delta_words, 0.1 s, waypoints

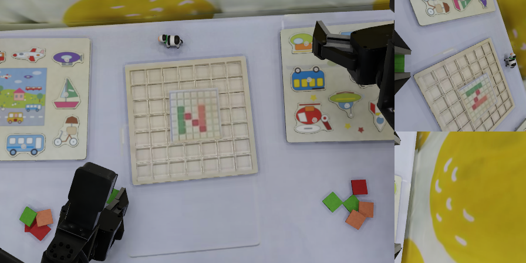R 221 621 311, -14 59 80, 98 -1 18, 107. L -138 766 77, 16 81 57, 93 7 -36, 24. Camera 837, 0 97 23, 100 0 0

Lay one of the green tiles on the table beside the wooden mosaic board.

L right 15 away 15 tipaway 1 cw 2 tipright 1 close 7
